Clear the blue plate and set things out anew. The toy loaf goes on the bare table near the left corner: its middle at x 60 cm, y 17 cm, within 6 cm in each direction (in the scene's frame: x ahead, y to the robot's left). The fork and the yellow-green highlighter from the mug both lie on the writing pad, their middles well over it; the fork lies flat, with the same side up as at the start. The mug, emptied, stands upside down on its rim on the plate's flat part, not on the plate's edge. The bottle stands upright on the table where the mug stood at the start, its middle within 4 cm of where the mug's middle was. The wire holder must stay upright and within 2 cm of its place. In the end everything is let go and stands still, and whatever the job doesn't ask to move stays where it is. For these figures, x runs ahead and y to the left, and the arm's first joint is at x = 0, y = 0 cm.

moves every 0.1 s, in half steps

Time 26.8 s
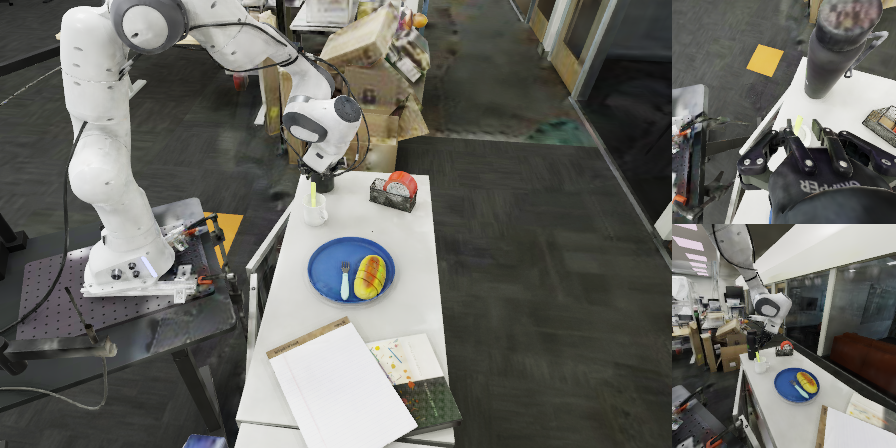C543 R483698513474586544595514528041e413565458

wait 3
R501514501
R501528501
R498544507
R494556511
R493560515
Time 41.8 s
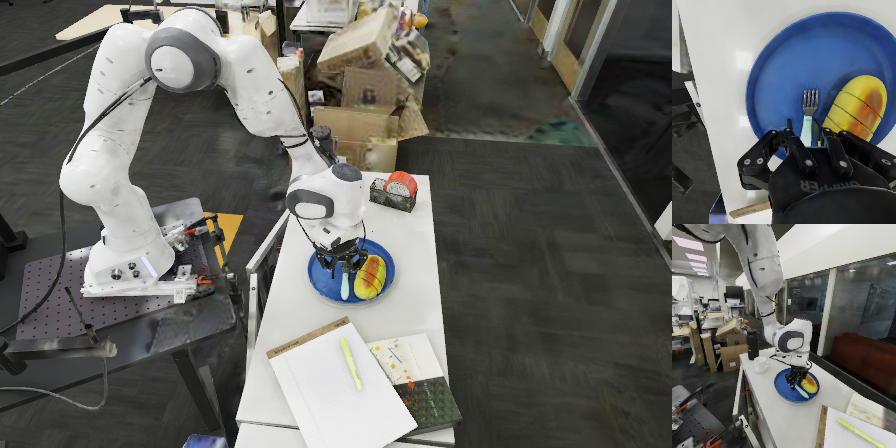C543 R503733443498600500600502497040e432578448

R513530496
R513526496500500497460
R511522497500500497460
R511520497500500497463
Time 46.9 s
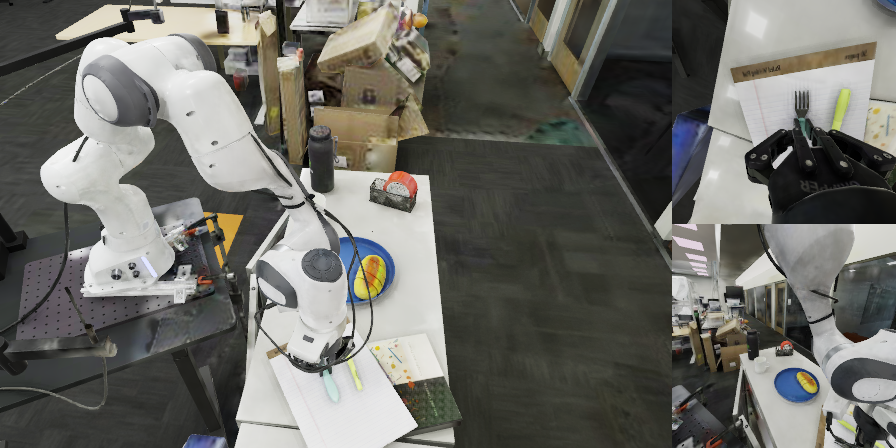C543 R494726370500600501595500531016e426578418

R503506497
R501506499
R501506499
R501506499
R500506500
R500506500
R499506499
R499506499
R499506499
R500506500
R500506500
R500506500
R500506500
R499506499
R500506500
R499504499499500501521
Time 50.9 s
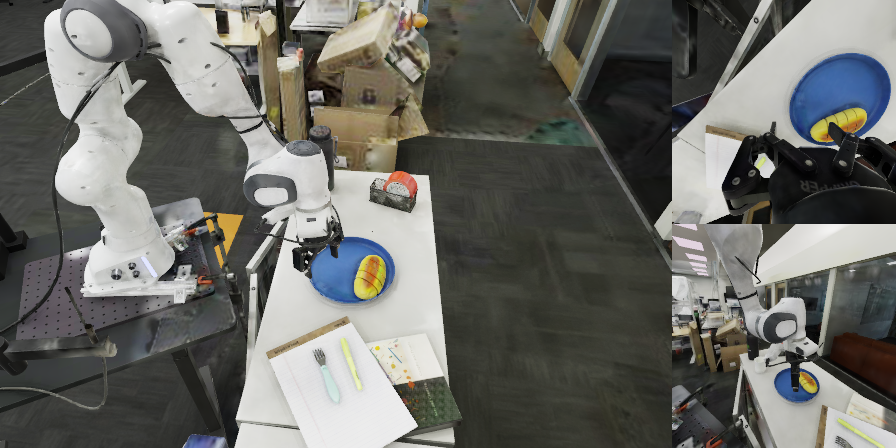C543 R491712434510599494568497573089e409561442

R466470600492482489500
R466470597490484487500
R467472596492484486500
R468472593492484486500
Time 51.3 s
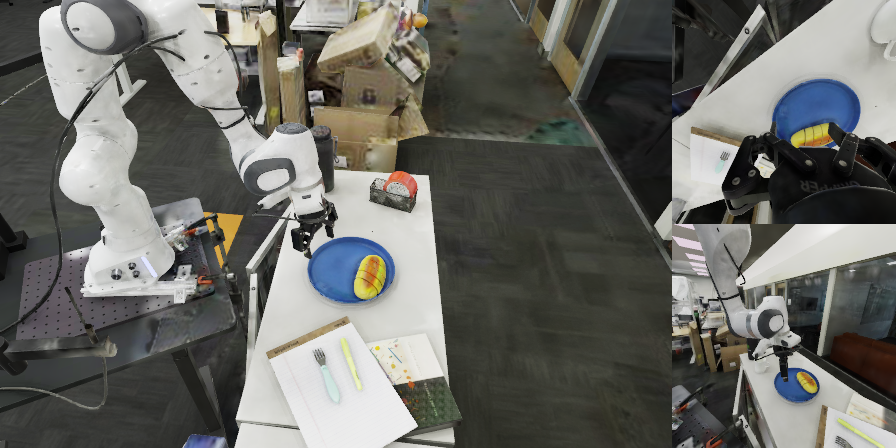C543 R489710449516598492559497581089e406560446

R469472591492482486500
R469472591492482483500
R472472592490482481500
R472474589492482480500
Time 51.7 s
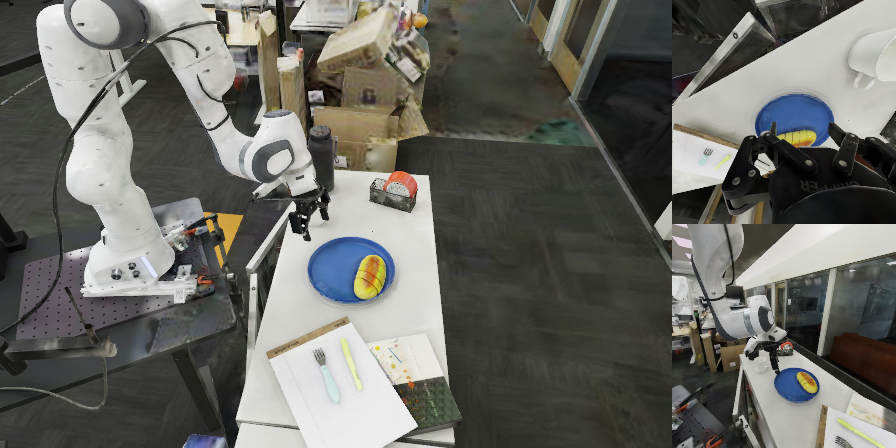C543 R487709464524596490549497587089e404559450

R475474589492482480500
R480474589492482480500
R486474589492482477500
R490474588490482476500
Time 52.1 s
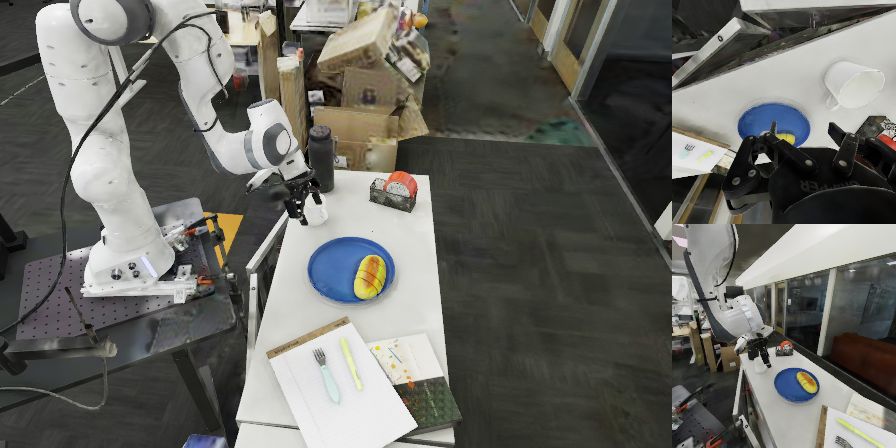C543 R483708479533594491537496593089e403559453

R495476586488482473500
R497476586488482473500
R497480586488482473500
R499486579489484474500
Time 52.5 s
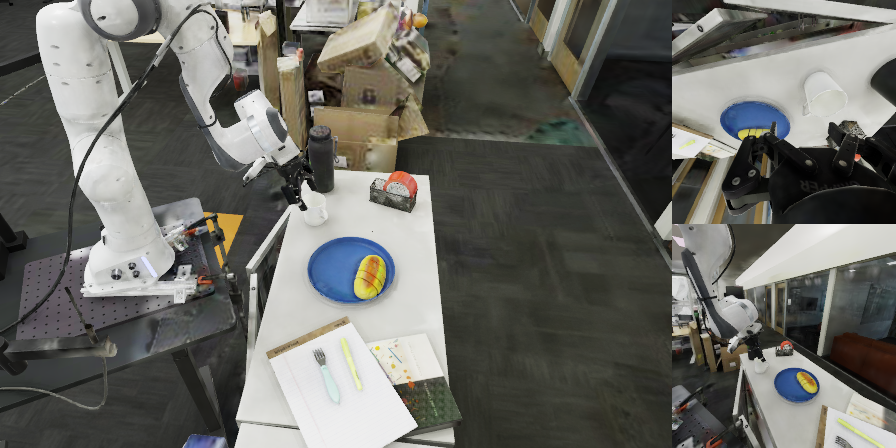C543 R482706493544589491526497597089e402559457

R502492568490486476500
R503496555492490480500
R506496541495492483500
R507502530495494486500
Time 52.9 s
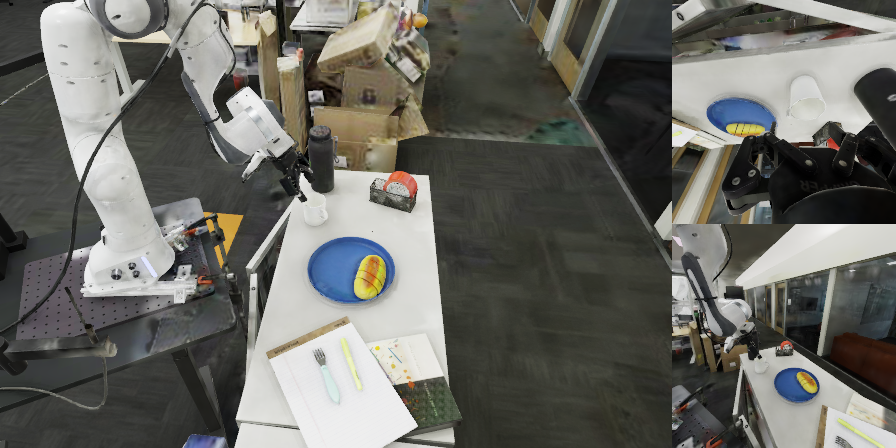C543 R481706501550586490520499598089e402560461

R508506520496496487500
R507508516497498489500
R507508513499498490500
R507508513499498490500
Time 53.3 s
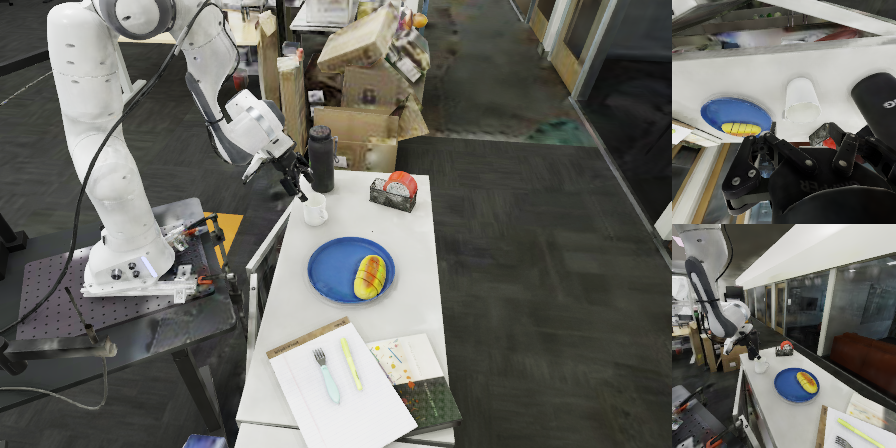C543 R481709504553584490517500599089e404561464

R507502510499500490500
R507504507499500490500
R507506504500500492500
R506502503500500492500
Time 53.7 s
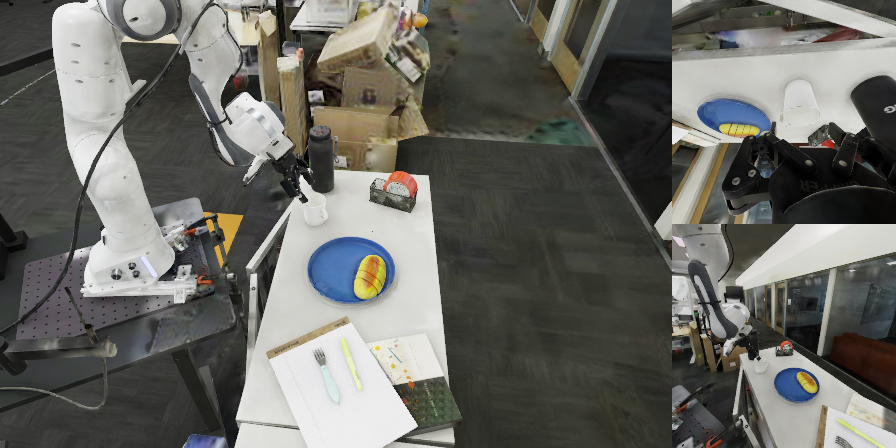C543 R481711505554584490516501599089e405562465

R507498502500500492500
R507494502500502492500
R507490502500502492500
R507490502500502492500
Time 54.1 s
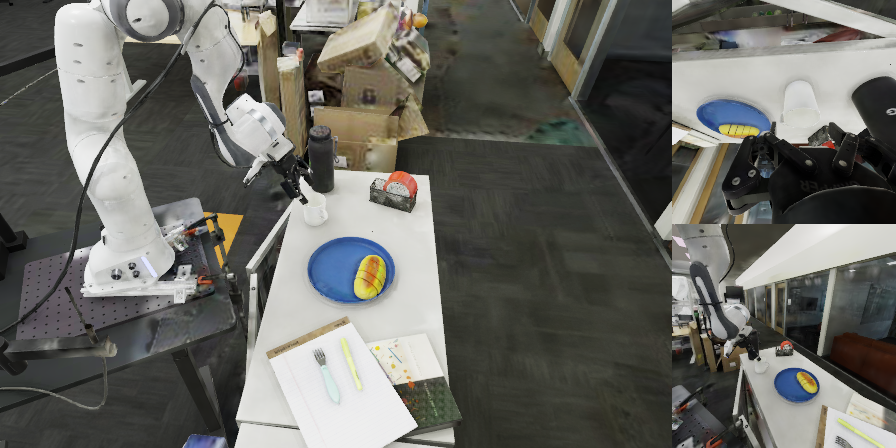C543 R481712505554584490516501599089e406563466

R506488503502500493500
R504490501502500493500
R504490501502500493500
R504490501502500493500
R504490501502502493500
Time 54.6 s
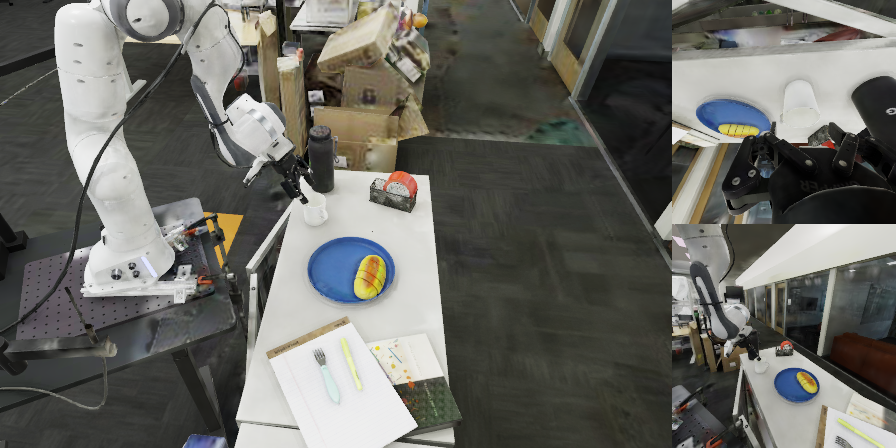C543 R481712505554584490516501599089e406563466

R504490501502502493500
R503490500500502494500
R504490499
R504490499
R504490499
R504490499
R503490497
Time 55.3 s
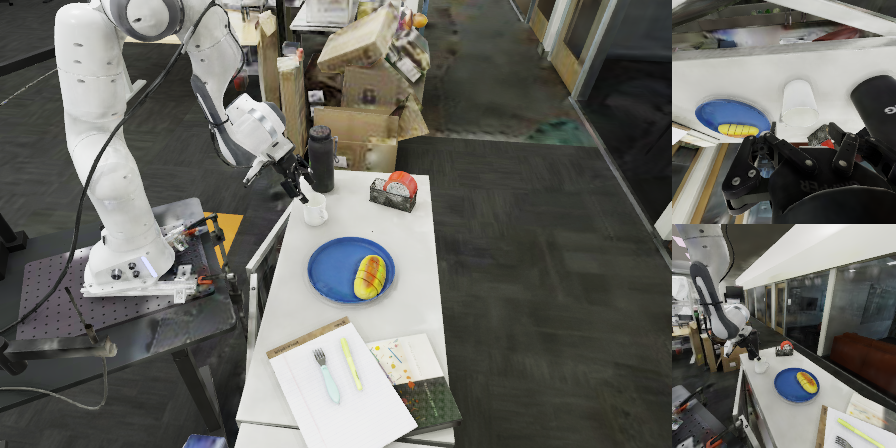C543 R481711506555583490517500599089e406563466

R503492497
R503492497
R503492497
R503492497
R503492497
R503492497
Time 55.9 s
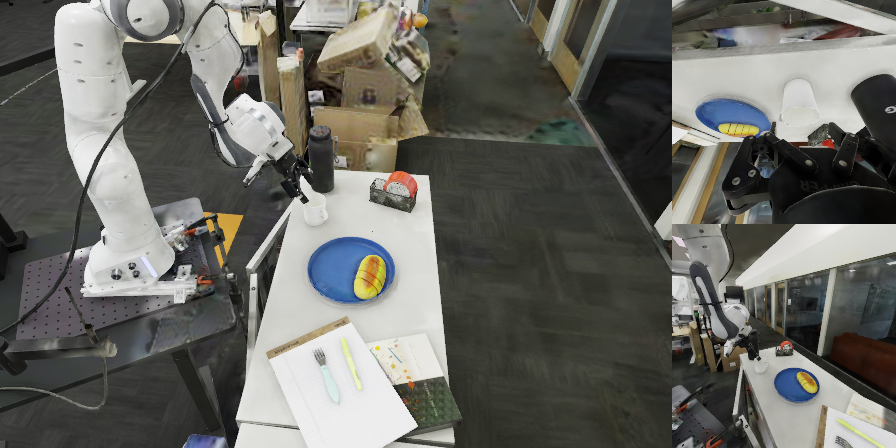C543 R481711506555583490517501599089e406563466

R503492497
R500492497
R500494497
R500494497
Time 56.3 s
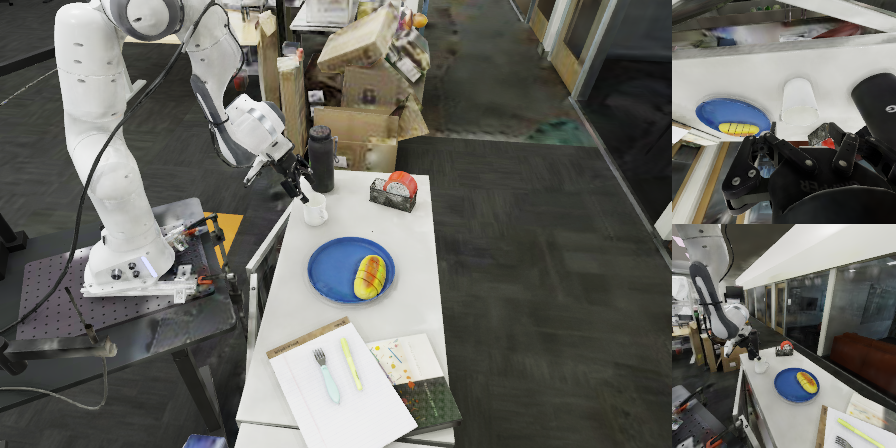C543 R482711506556582490517500598089e405563466

R500494497
R503508497
R506522497
R510540496
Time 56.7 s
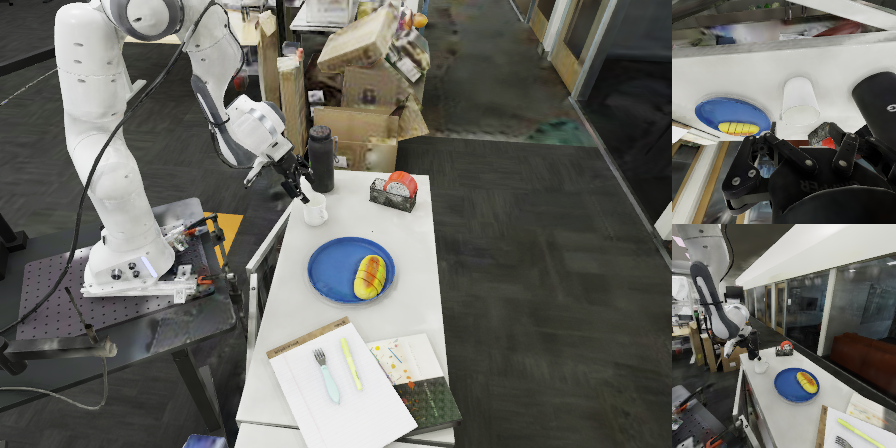C543 R482711505557582490517500599089e406563467

R511558497
R516572499
R517578500
R516574502
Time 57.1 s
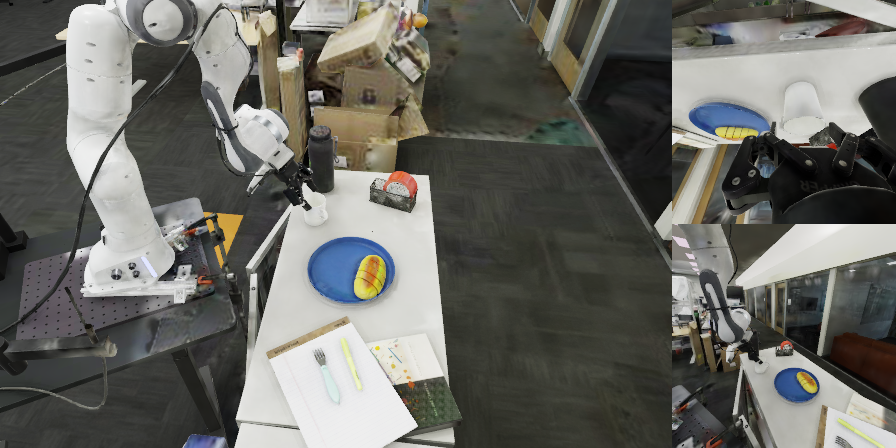C543 R483717505558581490517500599089e410566469

R516568502
R513554502
R510542502
R506530500
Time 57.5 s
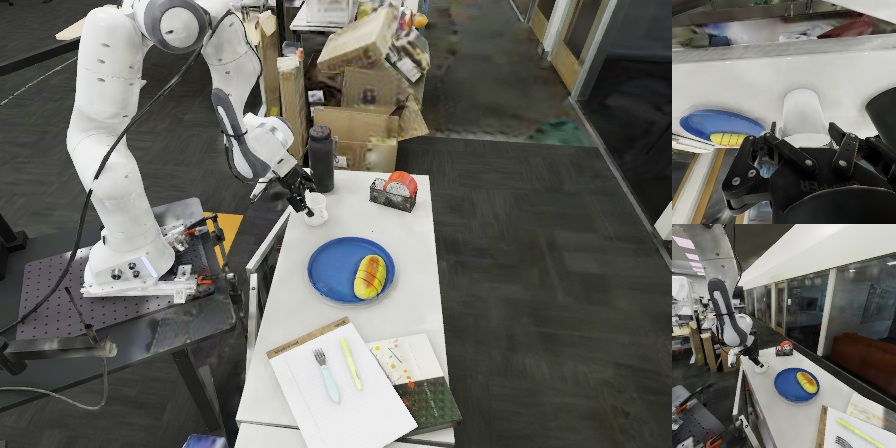C543 R485724505557581490517500599089e415571473

R504522499
R501516499500500503460
R500516497500500503460
R500516497500500503460e520508486
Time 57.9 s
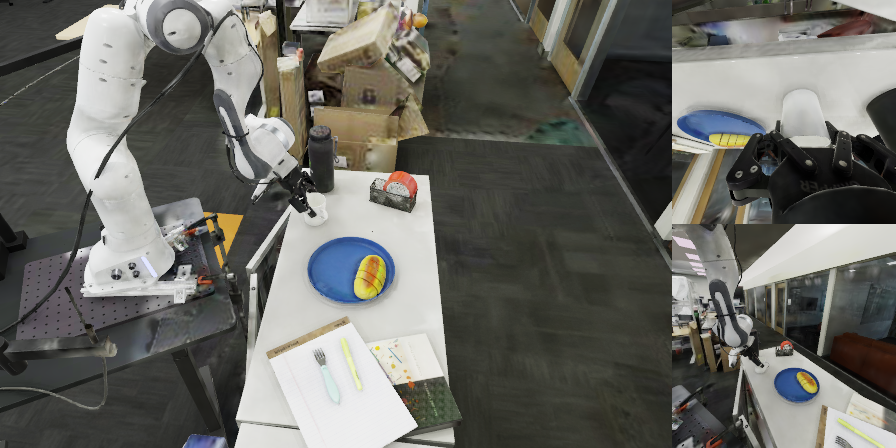C543 R486725505558581490517500599073e416572473

R499516496501500504460e520508486
R499518496501500504460
R497518494501500504460
R494502497503504509460
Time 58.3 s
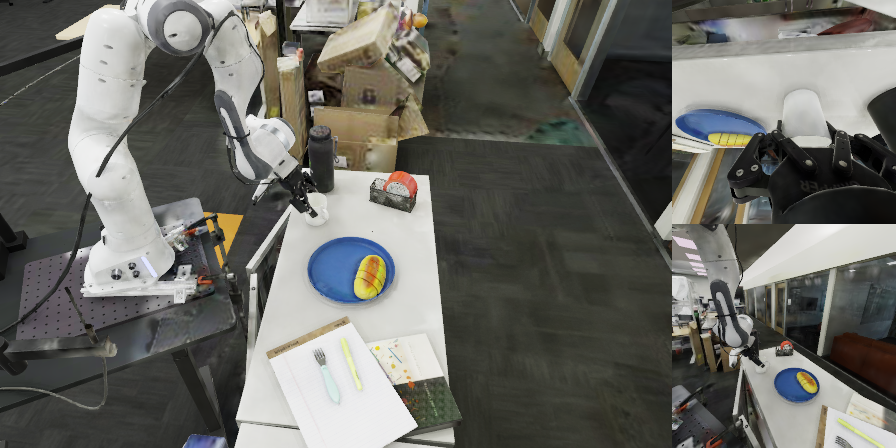C543 R486725505558581490516500599072e417571472

R493486498504506510490
R493460498510512519490
R494436500515516527490
R503434497521522533490
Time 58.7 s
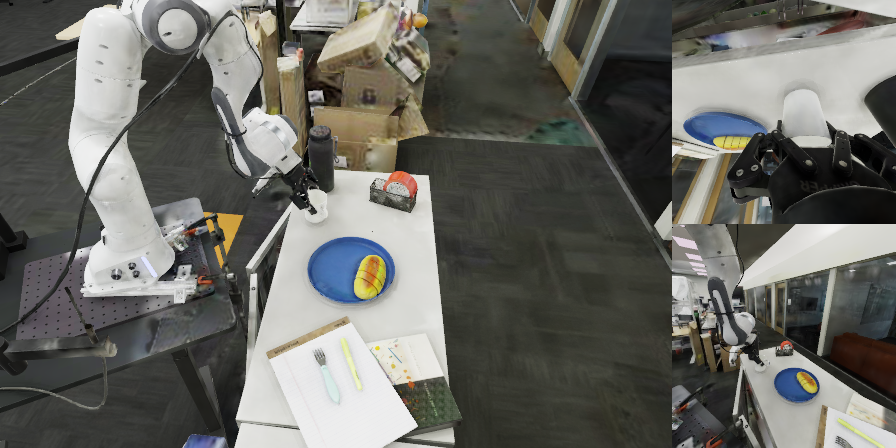C543 R487721506551585490524497597072e416570470

R510440490525526537490
R513464485526526541490
R513486485528526543490
R513498487529526541490
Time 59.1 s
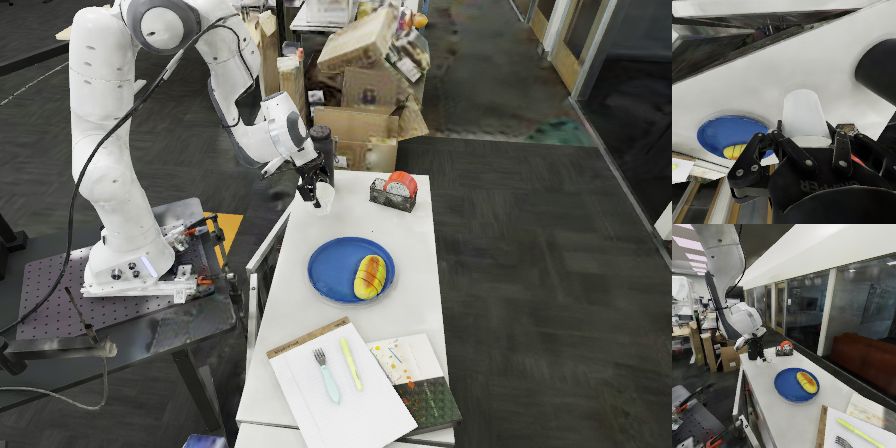C543 R490715504535593492539493592072e415567464

R513506493529528541490
R516508496531528540490
R518514496529528541490
R527514499529528541490
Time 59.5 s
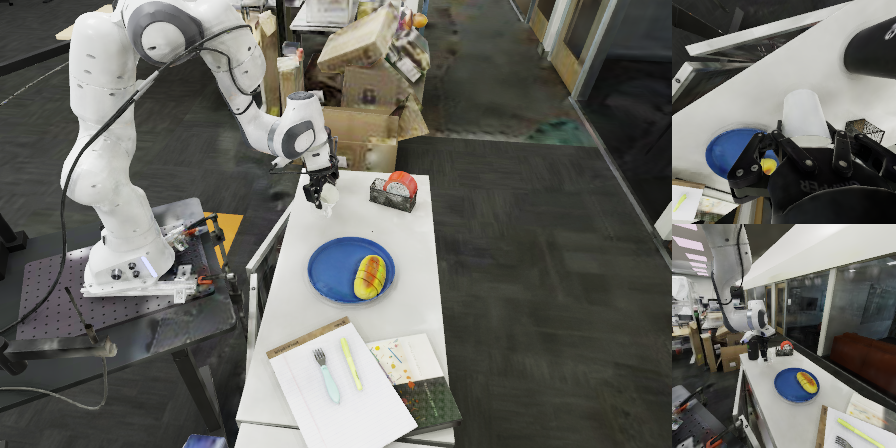C543 R493715502514599502557490581072e419568455

R531516503529528541490
R535514508531528540490
R538514510532530541490
R538512513535530542490
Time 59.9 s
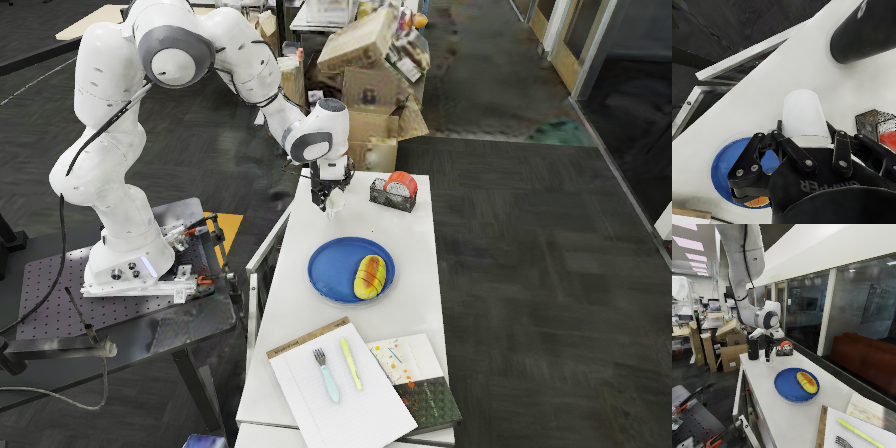C543 R496716500498599511570493571072e425571447

R539512515535532542490
R539510515536532540490
R541508516536532540490
R542506518538532542490
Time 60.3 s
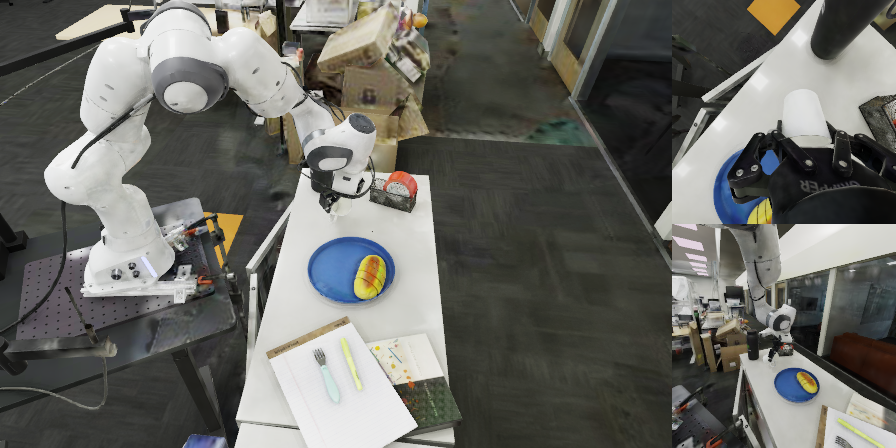C543 R501718499481595527583501556072e433579438

R542502518538532542490
R545500518539534540490
R545500518539534540490
R546498516539536540490
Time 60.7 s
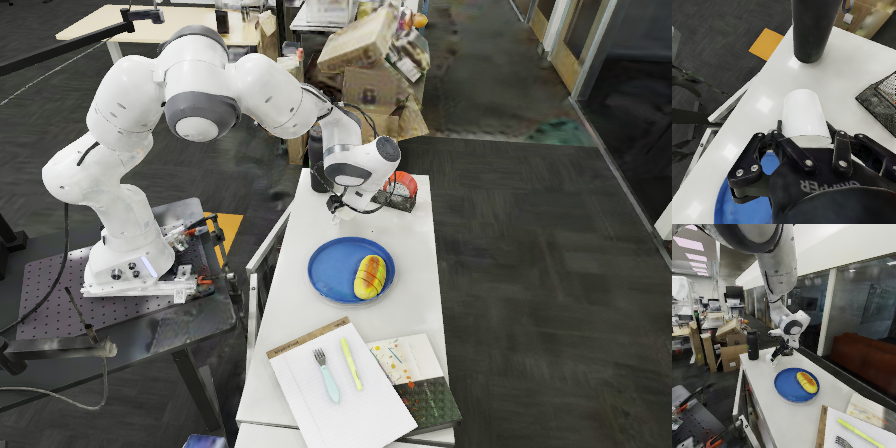C543 R504719499471587540589510544072e439587432

R546498516540536542490
R548500518539538540490
R549504516538538542490e539594460
R544516516535536536490e536594468
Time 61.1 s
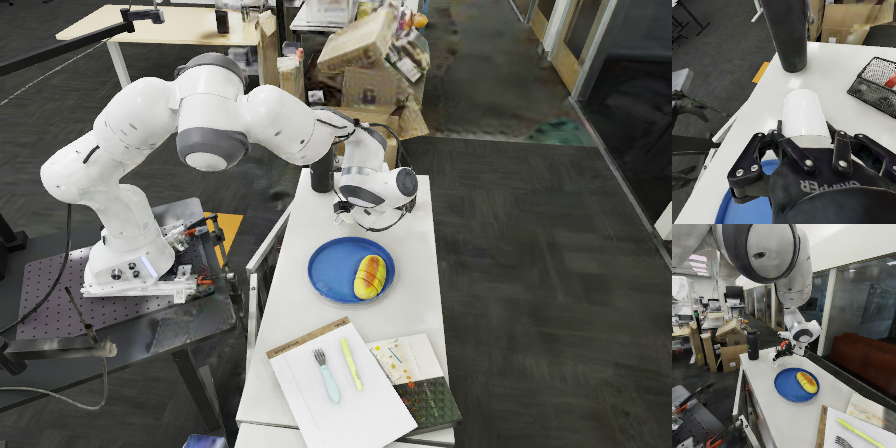C543 R509720499463572559593523530072e444599426

R539526515531532532490
R531522515522522523490
R525522512517516517490
R521518510515514513490
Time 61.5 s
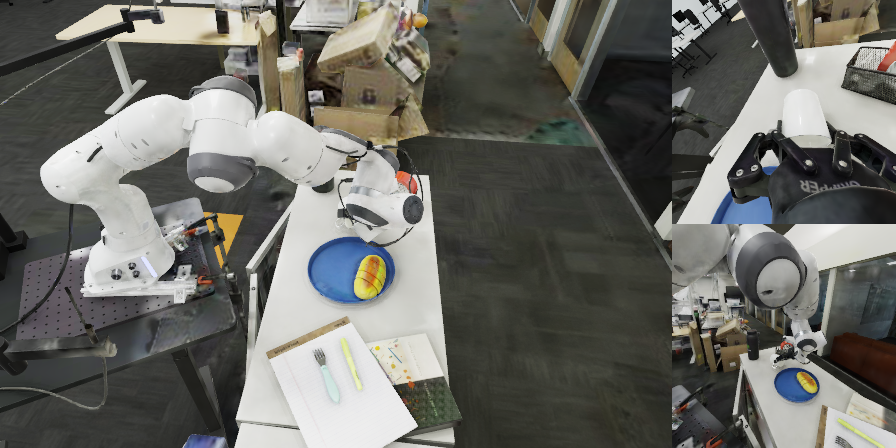C543 R511726500462563567592530524072e448608424

R520516509513512510490
R518514507511510509490
R517512506508508506490
R515508504508508506490
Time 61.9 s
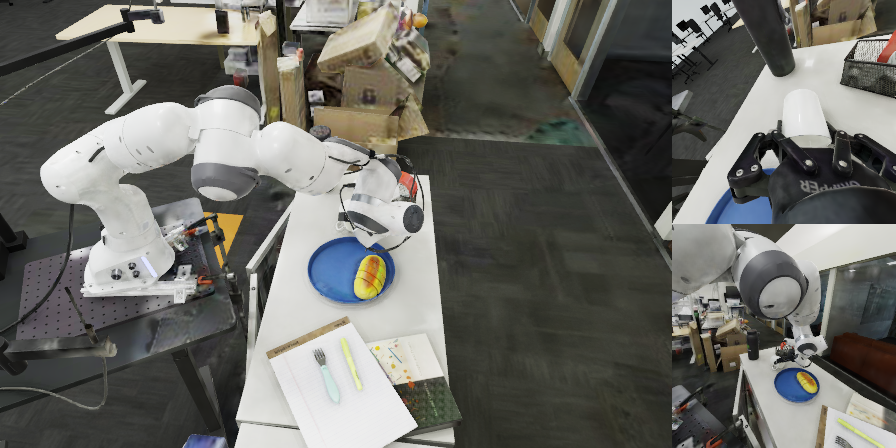C543 R511729500462561569592532523072e449612423

R515510504507508504490
R514512503507506504490
R514514503506506503490
R514514503506506503490
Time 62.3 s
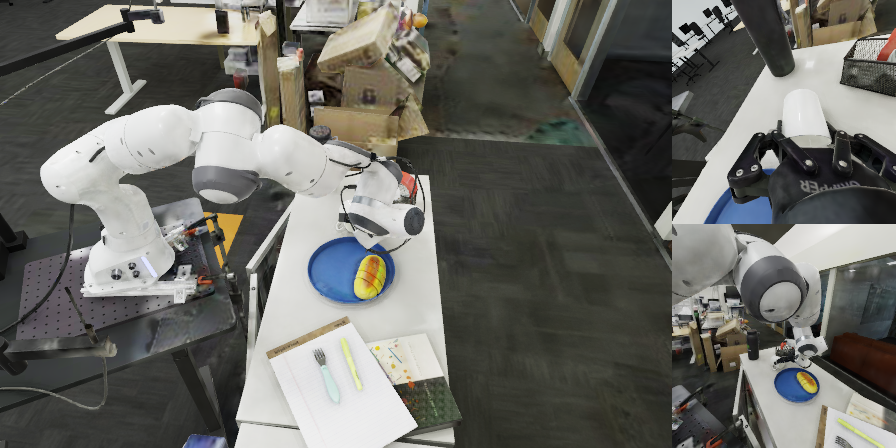C543 R512729500461560570592533523072e449614423

R514514503504506501490
R514514503504506501490
R513514504504506501490
R513514504504506501490
R513514504504506501490
R513514504504506501490
R514514503504506501490
R511514503503506500490
